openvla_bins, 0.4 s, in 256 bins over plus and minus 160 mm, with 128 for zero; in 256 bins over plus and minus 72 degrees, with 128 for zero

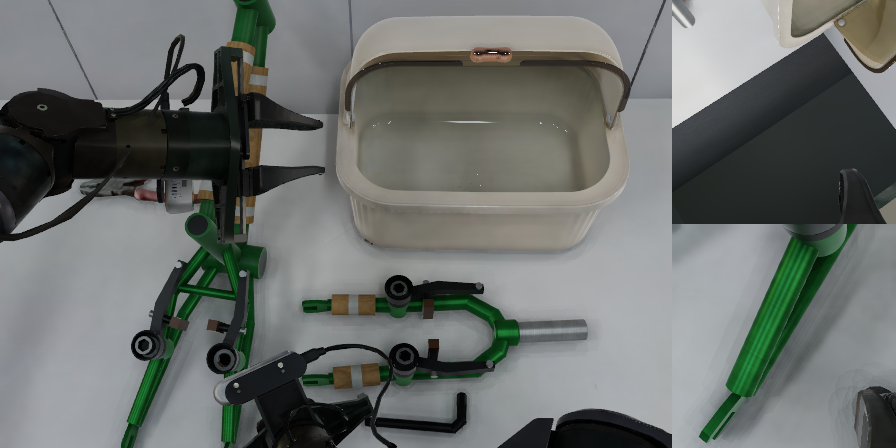R -55 215 818, -21 2 98, 90 -39 20, 12. L -27 -68 670, 89 -1 45, -2 -100 1, 33. Camera 852, -5 -54 -84

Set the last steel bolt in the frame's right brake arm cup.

144 94 95 117 128 153 0 134 134 58 151 133 131 87
